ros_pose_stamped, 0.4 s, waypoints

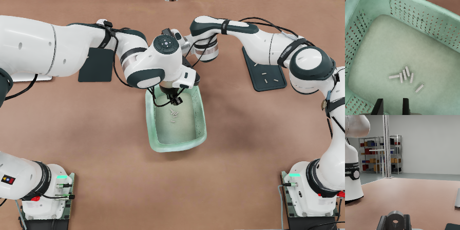R 462 158 145, -43 90 0, 90 43 -1, 22. L 306 24 142, -2 -4 -100, -85 -52 3, 25. Camera -94 18 1035, 35 0 -94, -1 -100 -1
right_pose: {position: {x: 0.4624, y: 0.1581, z: 0.1446}, orientation: {x: -0.381, y: -0.596, z: -0.374, w: 0.600}}
right_gripper: {position: 0.0215}
left_pose: {position: {x: 0.3064, y: 0.0239, z: 0.1416}, orientation: {x: 0.872, y: -0.490, z: 0.001, w: 0.020}}
left_gripper: {position: 0.0245}

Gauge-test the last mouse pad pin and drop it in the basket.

right_gripper: {position: 0.0000}
left_pose: {position: {x: 0.3723, y: 0.2169, z: 0.1559}, orientation: {x: 0.869, y: -0.495, z: -0.004, w: 0.002}}
left_gripper: {position: 0.0244}
